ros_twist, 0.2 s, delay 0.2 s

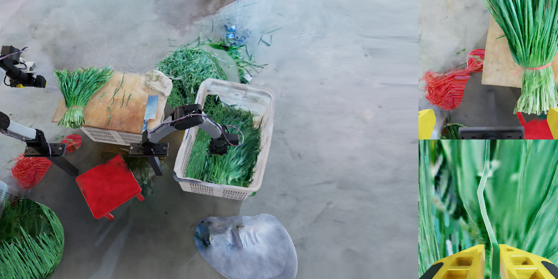R 23 -657 -100, 1 4 -100, -12 -99 -4, 11. L 243 277 252, 24 0 -97, -1 -100 0, 94. Camera -618 -603 1333, 46 0 -89, -1 -100 0

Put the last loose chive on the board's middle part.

right_twist: {linear: {x: -0.001, y: -0.006, z: 0.085}, angular: {x: 0.00, y: 0.00, z: 0.00}}
right_gripper: {position: 0.008}
left_twist: {linear: {x: 0.000, y: 0.000, z: 0.000}, angular: {x: 0.00, y: 0.00, z: 0.00}}
left_gripper: {position: 0.094}
